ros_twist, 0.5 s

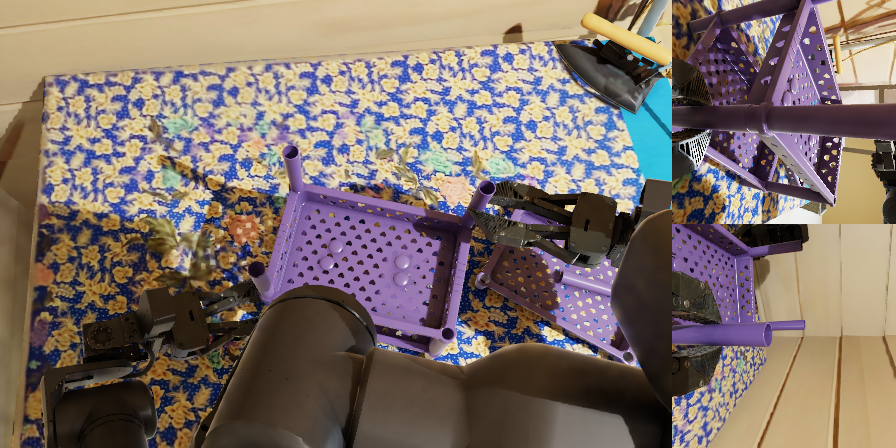R 328 84 260, 7 98 -17, 100 -7 -1, 18. L 170 323 108, 52 -78 -34, -83 -56 0, 18. Camera -23 197 1030, 34 7 -94, 24 -97 1

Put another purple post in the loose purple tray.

right_twist: {linear: {x: 0.000, y: -0.002, z: 0.047}, angular: {x: 0.00, y: 0.00, z: 0.00}}
right_gripper: {position: 0.000}
left_twist: {linear: {x: 0.000, y: 0.000, z: 0.000}, angular: {x: 0.00, y: 0.00, z: 0.00}}
left_gripper: {position: 0.000}
